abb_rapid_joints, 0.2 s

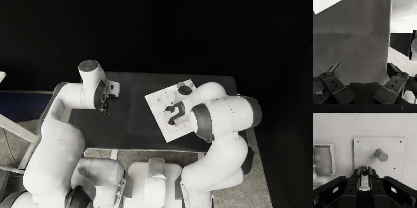R joints 8 10 5 -153 -3 163 126, 402 -152 52, 0 0 -100, -43 90 0, 12. L joints 0 -41 -1 -154 -1 113 45, 329 243 318, 1 0 -100, -100 0 -1, 85. Camera -122 -15 1177, 48 1 -88, 3 -100 1
T_ROB_R: MoveAbsJ [8.0,9.8,5.2,-153.2,-3.0,162.8,125.7], vmax, fine, tool0;
T_ROB_R: g_MoveTo 11.6;
T_ROB_L: MoveAbsJ [-0.4,-41.5,-0.7,-154.2,-0.7,113.4,44.6], vmax, fine, tool0;
T_ROB_L: g_MoveTo 84.9;

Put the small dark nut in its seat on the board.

T_ROB_R: MoveAbsJ [8.1,10.6,5.1,-152.7,-3.2,163.4,125.5], vmax, fine, tool0;
T_ROB_R: g_MoveTo 0.1;
